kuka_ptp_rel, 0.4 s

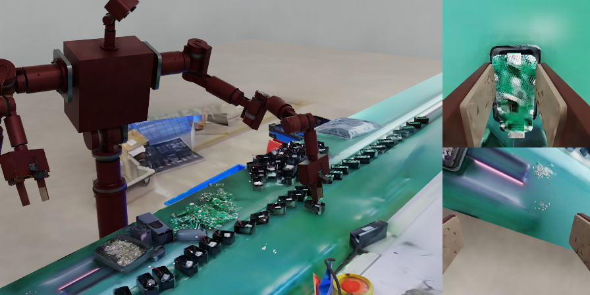R joints 152 -59 -87 -115 41 130 -23, 488 -413 228, 46 3 -89, 57 -78 27, 74. L joints 3 68 -22 -35 -62 72 -27, 702 523 65, 20 5 -98, 25 -97 0, 25. Base. Head 44 51. Camera 1852 -705 854, -77 54 -34, 57 82 0

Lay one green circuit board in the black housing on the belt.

L: PTP_REL {A1 -0.18, A2 2.20, A3 0.50, A4 5.83, A5 -1.08, A6 -2.92, A7 3.40}
L: GRIP(38.5)
